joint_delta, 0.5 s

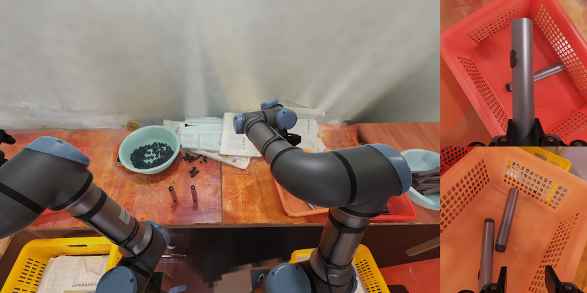R joints -79 -109 -96 -99 78 -205, 456 -359 128, -49 -30 -82, -60 79 7, 43. L joints -24 -110 -84 -76 80 87, 418 751 210, 17 -7 -98, -35 -94 0, 22. Camera -92 -52 964, 64 -1 -77, -2 -100 0

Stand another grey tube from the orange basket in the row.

R443475520462483582500 L500500500500500500478
